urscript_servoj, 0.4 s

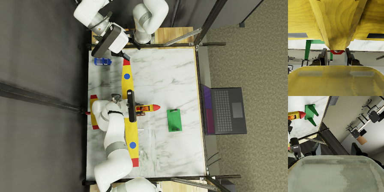R joints -56 -33 -51 58 108 297, 49 -219 453, -74 48 -47, -67 -41 62, 73. L joints 24 25 -79 -44 78 129, 37 14 154, -71 -3 -70, 6 -100 -1, 37. Camera 16 134 1284, -1 -17 -98, -100 3 0
servoj([-0.9754, -0.5814, -0.8982, 1.0180, 1.8843, 5.1849]) # right
rq_move(46) # right
servoj([0.4129, 0.4403, -1.3839, -0.7679, 1.3620, 2.2507]) # left
rq_move(150) # left

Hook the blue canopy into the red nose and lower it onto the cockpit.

servoj([-0.9730, -0.5777, -0.8961, 1.0107, 1.8750, 5.1767]) # right
rq_move(43) # right
servoj([0.4214, 0.4384, -1.3981, -0.7648, 1.3692, 2.2493]) # left
rq_move(148) # left
